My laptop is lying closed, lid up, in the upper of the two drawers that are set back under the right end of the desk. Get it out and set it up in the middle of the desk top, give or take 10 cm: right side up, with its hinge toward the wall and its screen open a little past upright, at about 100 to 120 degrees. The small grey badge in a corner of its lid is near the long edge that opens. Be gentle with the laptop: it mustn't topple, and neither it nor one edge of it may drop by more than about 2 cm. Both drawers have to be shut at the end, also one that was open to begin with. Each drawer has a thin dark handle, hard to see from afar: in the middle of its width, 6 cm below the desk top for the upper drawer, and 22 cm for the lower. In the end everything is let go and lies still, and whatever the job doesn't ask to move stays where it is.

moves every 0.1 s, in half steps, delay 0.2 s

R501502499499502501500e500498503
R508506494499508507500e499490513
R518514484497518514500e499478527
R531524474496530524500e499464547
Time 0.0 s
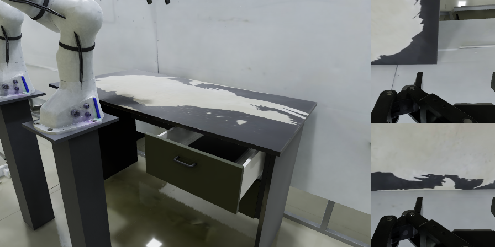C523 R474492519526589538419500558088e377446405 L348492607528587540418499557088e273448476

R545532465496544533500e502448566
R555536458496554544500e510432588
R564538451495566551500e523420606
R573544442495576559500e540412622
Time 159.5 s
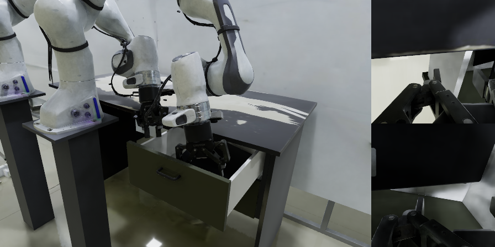C523 R519608396520596479594475476086e478455450 L474599443511591460583469454048e388480528

L515524493
L514522494
L514520494
L514520494
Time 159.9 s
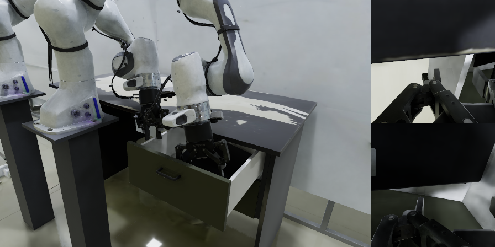C523 R519608396520596478594475476086e478455450 L475601442511591459583469454048e388482527

L511518491
L507514493
L504508496
hold
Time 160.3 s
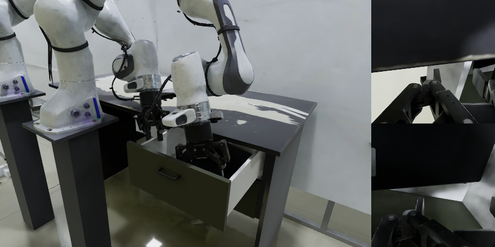C523 R519608396520596478594475476086e478455450 L476603442513591460583468454048e388483526

L501496504
L501494504
L497496503
L496496501
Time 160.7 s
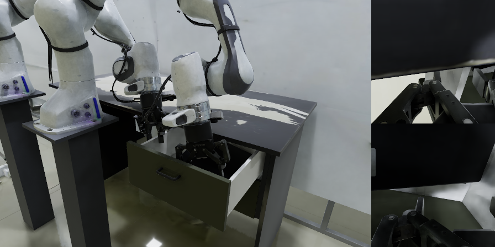C523 R519608396520596478594475476086e478455449 L477604441513591460583468454048e389485525

L494498503
L494498503
L494498503
L494498503
L494498503
L494498503
L494498503
L494498503
L494498503
L496498501
L497496503
L497496503
L497496503
L499496501500500500460
L499496501500500500460
L500498500500500500460
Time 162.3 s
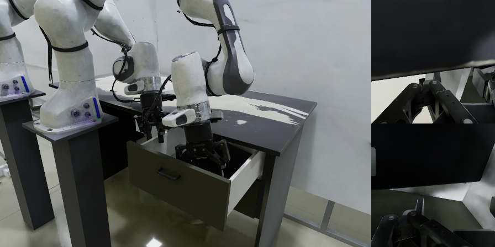C523 R519608396520596478594475476086e478455449 L477604442513591460583468454047e389485525

L499498499499500501468
L500500500500500500500
hold
L501502499
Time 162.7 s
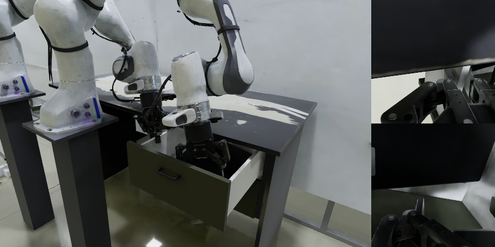C523 R519608396520595478594474476086e478455449 L477603442513591460583467454019e389484525

L503502497500500500514
L506502497
L506504497
L506504497500500500494
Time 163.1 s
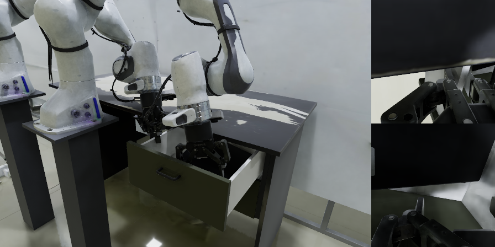C523 R519608396521595478594474476086e478455449 L477603442513591460583467454022e389484525

L507504496500500500486
L507502496500500500487
L507502496
L506504497
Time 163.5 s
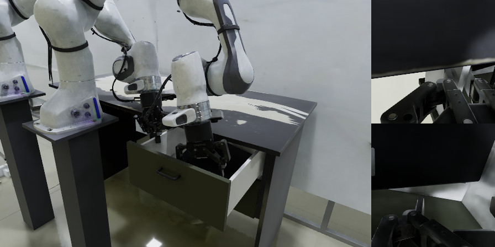C523 R519608396521595479594474476086e478455449 L477603442513591460583468454019e389484525

L506504497
L506504497500500500512
L504506499497500500512
L503506497497500500511
L503506497
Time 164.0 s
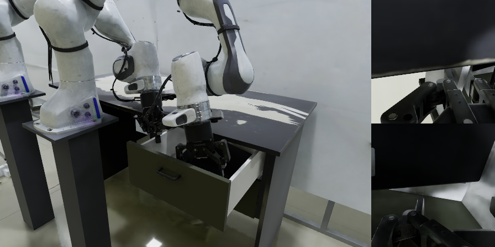C523 R519608396521595479594474476086e478455449 L477603442513591460583468454030e389484525

L503506497
L503506497
L503506497
L503506497
L503506497
L503504497
L501502496
